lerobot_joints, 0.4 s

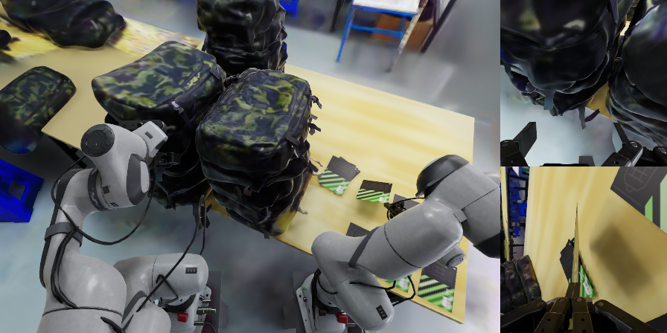R joints -61 27 -2 -140 96 127 -73, 352 -585 160, 80 16 -58, -57 -11 -81, 3. L joints 4 -63 6 -162 1 125 7, 345 298 520, 44 -3 -90, 0 -100 3, 88. Camera -126 1 1250, 53 1 -85, 1 -100 -1
{"right_j1.pos": -61.4, "right_j2.pos": 27.0, "right_j3.pos": -1.7, "right_j4.pos": -139.5, "right_j5.pos": 95.5, "right_j6.pos": 127.3, "right_j7.pos": -73.4, "right_grip.pos": 3, "left_j1.pos": 4.1, "left_j2.pos": -62.6, "left_j3.pos": 6.4, "left_j4.pos": -162.4, "left_j5.pos": 0.5, "left_j6.pos": 125.1, "left_j7.pos": 6.8, "left_grip.pos": 100}

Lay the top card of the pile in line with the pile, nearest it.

{"right_j1.pos": -63.1, "right_j2.pos": 37.4, "right_j3.pos": -2.5, "right_j4.pos": -133.8, "right_j5.pos": 96.6, "right_j6.pos": 124.9, "right_j7.pos": -79.3, "right_grip.pos": 0, "left_j1.pos": 4.1, "left_j2.pos": -62.6, "left_j3.pos": 6.4, "left_j4.pos": -162.4, "left_j5.pos": 0.5, "left_j6.pos": 125.1, "left_j7.pos": 6.8, "left_grip.pos": 100}
